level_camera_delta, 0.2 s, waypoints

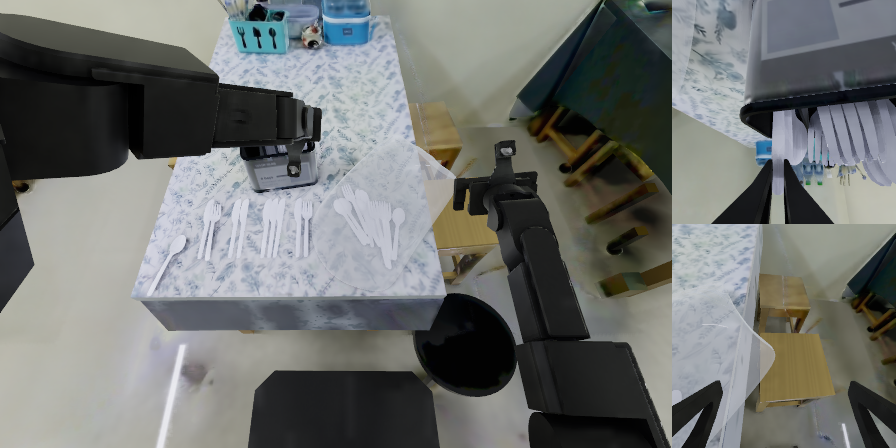R 311 498 395, 11 52 85, 98 -17 -2, 99. L -76 483 536, 5 74 67, -100 0 8, 8. Base. Camera 652, 0 86 50, 100 0 0

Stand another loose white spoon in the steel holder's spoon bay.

R500500500 L499500501500500500492 B500500500
